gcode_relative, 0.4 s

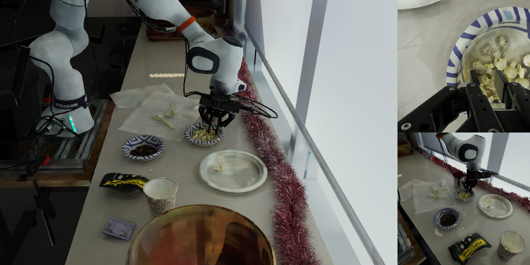R 548 -157 44, -16 3 -99, -97 19 16, 25. Camera 463 -1282 738, 2 85 -53, 100 -3 0

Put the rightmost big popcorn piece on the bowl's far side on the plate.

G91 G1 X-1.3 Y0.5 Z-4.7 A0.0 B0.0 C0.0 S24.9
